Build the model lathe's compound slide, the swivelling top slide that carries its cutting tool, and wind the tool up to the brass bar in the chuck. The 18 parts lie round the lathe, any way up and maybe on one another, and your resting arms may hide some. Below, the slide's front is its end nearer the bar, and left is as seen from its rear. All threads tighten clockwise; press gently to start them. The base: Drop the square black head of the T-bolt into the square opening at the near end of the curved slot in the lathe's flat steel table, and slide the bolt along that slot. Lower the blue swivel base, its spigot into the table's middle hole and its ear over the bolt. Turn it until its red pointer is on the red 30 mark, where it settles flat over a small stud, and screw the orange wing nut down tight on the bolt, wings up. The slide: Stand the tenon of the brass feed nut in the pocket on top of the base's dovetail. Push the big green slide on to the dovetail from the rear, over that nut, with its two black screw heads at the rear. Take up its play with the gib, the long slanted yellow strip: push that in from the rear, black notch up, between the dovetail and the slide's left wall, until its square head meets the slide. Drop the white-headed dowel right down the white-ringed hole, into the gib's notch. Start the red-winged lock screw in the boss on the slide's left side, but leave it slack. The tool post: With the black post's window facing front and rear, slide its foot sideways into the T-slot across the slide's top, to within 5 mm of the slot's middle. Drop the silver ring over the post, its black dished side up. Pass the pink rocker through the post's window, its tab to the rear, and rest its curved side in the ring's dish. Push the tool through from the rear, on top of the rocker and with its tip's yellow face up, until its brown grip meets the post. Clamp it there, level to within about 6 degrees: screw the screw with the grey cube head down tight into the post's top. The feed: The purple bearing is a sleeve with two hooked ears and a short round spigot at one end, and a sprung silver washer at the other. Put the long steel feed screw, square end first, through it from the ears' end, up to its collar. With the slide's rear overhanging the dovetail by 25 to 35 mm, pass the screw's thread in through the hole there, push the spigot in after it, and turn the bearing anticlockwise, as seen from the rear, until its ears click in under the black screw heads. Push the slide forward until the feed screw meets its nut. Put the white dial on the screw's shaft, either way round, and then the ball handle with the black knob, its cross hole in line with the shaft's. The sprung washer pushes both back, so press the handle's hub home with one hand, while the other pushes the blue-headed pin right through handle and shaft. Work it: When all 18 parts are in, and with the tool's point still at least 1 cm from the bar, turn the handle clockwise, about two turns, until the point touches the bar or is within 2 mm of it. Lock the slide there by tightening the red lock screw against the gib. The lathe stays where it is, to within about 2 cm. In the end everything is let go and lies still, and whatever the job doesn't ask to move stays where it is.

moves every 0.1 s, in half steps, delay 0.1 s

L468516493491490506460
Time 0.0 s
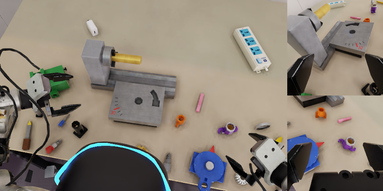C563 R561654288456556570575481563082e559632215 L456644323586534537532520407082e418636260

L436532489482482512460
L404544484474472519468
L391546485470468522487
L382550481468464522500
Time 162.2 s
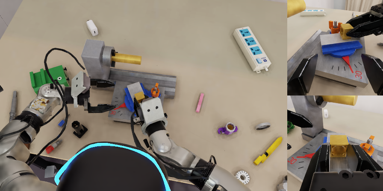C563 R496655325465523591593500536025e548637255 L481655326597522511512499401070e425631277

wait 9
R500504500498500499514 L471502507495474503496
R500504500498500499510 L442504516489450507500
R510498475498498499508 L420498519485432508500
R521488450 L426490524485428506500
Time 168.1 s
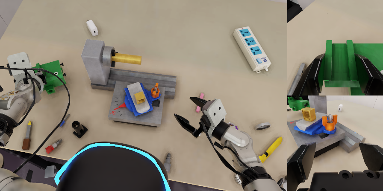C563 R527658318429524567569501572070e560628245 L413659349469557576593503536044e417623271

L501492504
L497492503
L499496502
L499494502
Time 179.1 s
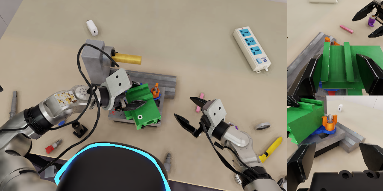C563 R527657318429524567569501572070e560628245 L500648323581548533536504407050e427627282

L500508490494502501500
L500508492
L502508491
L500508498
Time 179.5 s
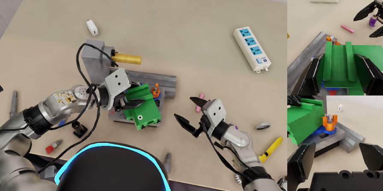C563 R527657318429524567569501572070e560628245 L500648324581548533536504407047e427627281

L497506503
L496506509
L495502514
L493496524
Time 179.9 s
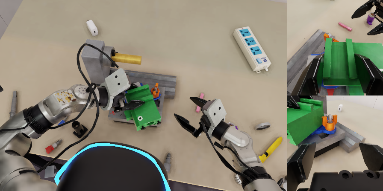C563 R527657318429524567569501572070e560628245 L500650323581550529534500406047e427627282

L492492529506496501500
L492492527508496500500
L495492522508496500500
L496492519508496500500
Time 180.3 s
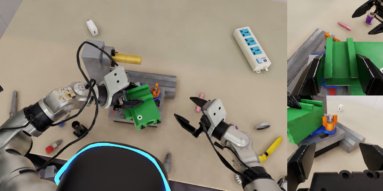C563 R527657318429524567569501572070e560628245 L499650324582550527533498405046e428627282

L496492519509494502500
L496492519511494502500
L496492517511494502500
L497492513508496500500
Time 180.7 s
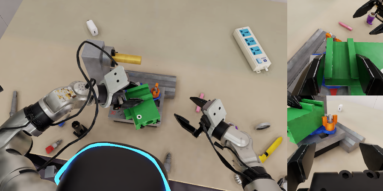C563 R527657318429524567569501572070e560628245 L499650325582550528533499406046e428627282

L498494509
L499494506
L499494504
L500496502
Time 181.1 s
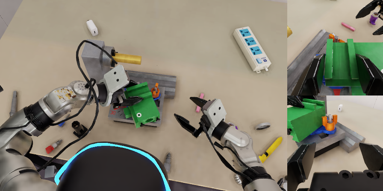C563 R527657318429524567569501572070e560628245 L499649326581550531534501406046e428627282

hold
hold
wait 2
R523506482492520500464 L500500500500500500512
R545512465483542498464 L500500498498500500512
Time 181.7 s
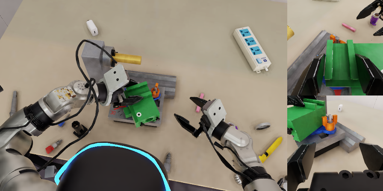C563 R528658318431524568570501571064e561627244 L499649326581549531535502406048e428626282

R561516446475560500476 L484484492498500500507
R555512446474564502494 L466466486
R558512443474566502500 L462454472504510501467
R560512442474566502500 L470458460509520502467
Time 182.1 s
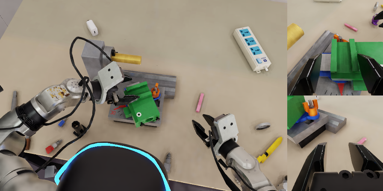C563 R540661309458537583590507542035e565620232 L495645326580550533536505407051e425624281

R562516442474566502500 L486468452522536505479
R564518440474568502500 L499478451532548507500
R567520437473568500500 L505486452540554511500
R569520436473568500500 L505492452542554513500
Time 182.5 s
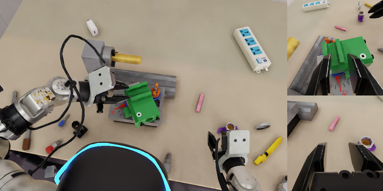C563 R552663299494550586600509502035e567613225 L492638318585548522515519403025e420619277

R569522434471568501500 L503496452541554515500
R570524430469570501500 L503496452541556515500
R571526428469570501500 L501496452541556515500
R573526425469570499500 L501494452542554513500
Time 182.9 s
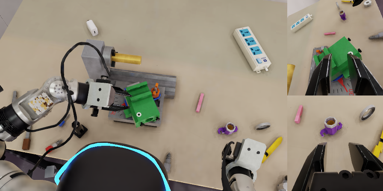C563 R564665289527562573592506461035e567608223 L493636309586551506481543412025e419617276

R566524431471562499500 L499498461536546512500
R559520439475556500500e500510492 L500498465531540511500
R538512460485534499500e500510492 L499502480516524508500
R520504481493516498500 L498506490505510505500
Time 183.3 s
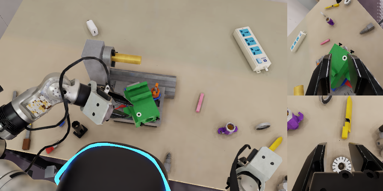C563 R575669278549572549572498431035e566608223 L494634303583556494456558432025e420617277

R508496498 L499506496
R505502495 L500506498
R503504495 L500506500
R503504495 L498506500
